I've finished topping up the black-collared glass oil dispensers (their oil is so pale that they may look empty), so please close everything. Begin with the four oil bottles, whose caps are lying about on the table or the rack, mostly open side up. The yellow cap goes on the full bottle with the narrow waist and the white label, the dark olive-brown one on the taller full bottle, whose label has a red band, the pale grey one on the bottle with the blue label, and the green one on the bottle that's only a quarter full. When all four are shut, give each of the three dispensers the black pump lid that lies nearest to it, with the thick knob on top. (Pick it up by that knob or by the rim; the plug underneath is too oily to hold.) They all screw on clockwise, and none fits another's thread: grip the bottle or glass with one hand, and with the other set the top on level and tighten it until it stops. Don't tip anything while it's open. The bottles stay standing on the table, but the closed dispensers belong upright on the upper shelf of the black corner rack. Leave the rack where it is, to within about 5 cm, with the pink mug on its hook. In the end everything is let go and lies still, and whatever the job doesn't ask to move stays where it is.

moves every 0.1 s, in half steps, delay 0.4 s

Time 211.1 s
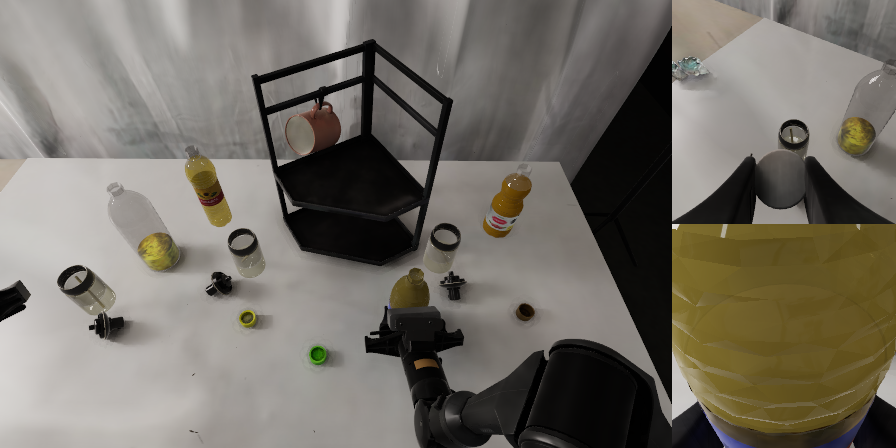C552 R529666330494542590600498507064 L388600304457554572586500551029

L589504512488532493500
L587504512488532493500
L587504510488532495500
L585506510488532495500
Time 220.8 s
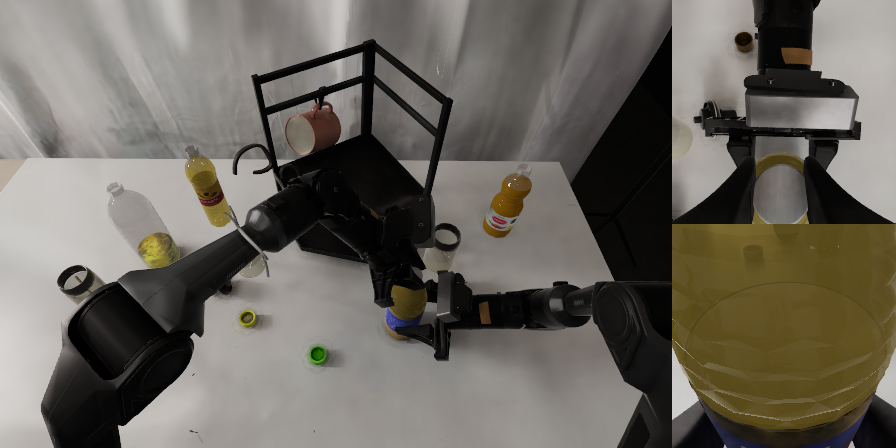C552 R524667328412544519519497598064 L532634325563577490482501402029

L496510498
L496510498
L496510498
L496508498
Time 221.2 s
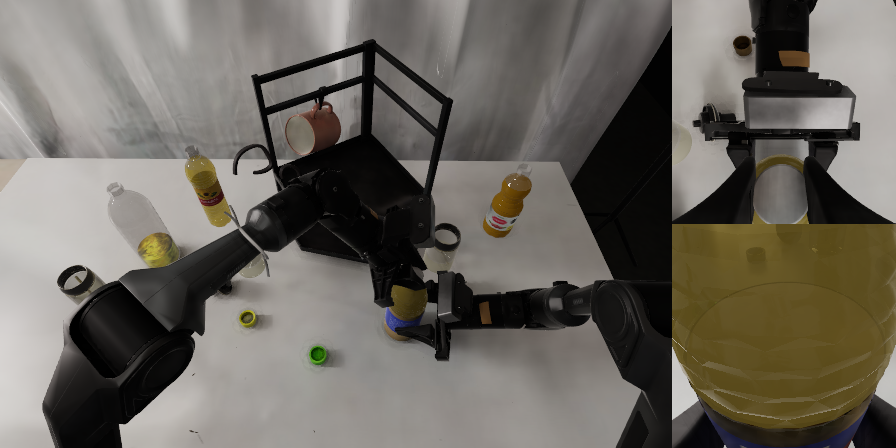C552 R524667327411542518518498598064 L532634325563576489481501402029

L496508498
L498508498
L498508498
L498506498
L498506498
L498506498
L498506498
L498506498
L498506498
L498504498
L498504498
L498504498
L498504498
L498504498
L498504498
L498504498
L500504498
L498504498498500502528
L498504498498500502528
L504494504500498498516
L512470507504496492500
L514466507506494490500
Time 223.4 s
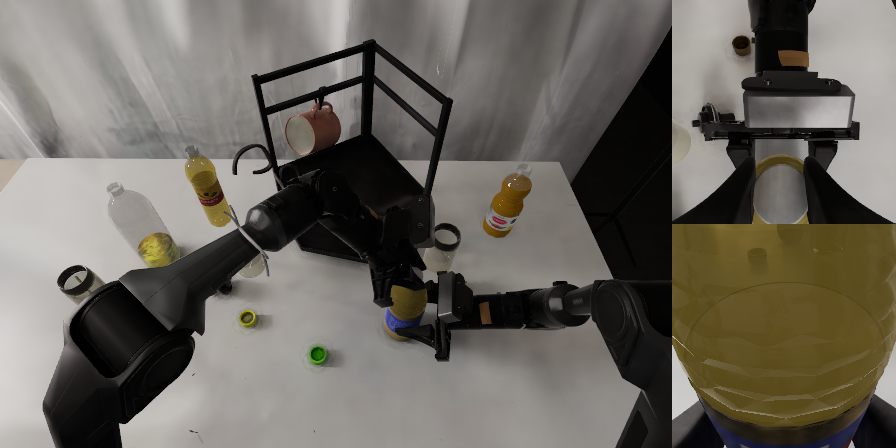C552 R524667327411542517518498598064 L531635324562577488480501402035

L512468507506496490500
L510470508506496492500
R498500500502514498490 L506474510504480494500
R498502500502530500490 L502480510504464496500
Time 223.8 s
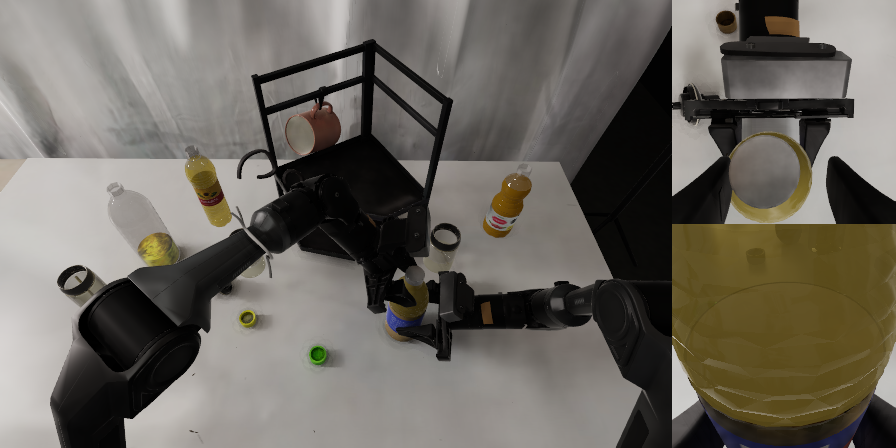C552 R524667327411542518519499598064 L529640323558580484478497402056

R500502502502544498490 L498488508500454498500
R500502504502548498490 L496498504498452500500
R502502506502548496490 L496504504498452500500
R504502506502548496490 L498504506500450500500
